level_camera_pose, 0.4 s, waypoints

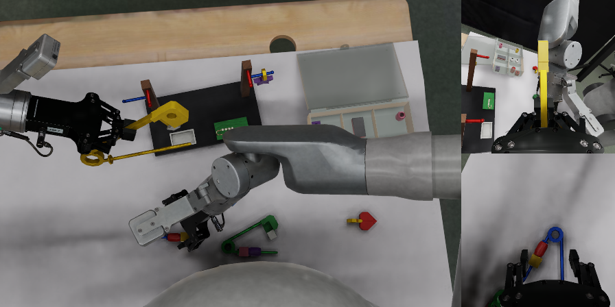R -92 1127 86, -46 85 -26, -48 1 88, 56. L -145 898 205, 96 27 -11, 1 -42 -91, 8. Camera 1190, 0 98 19, 100 0 0
R477782272454585474452501588056 L464725301596527489501458409008

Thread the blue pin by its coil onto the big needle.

R475786271455585475452501588056 L464725301595528488501458409000
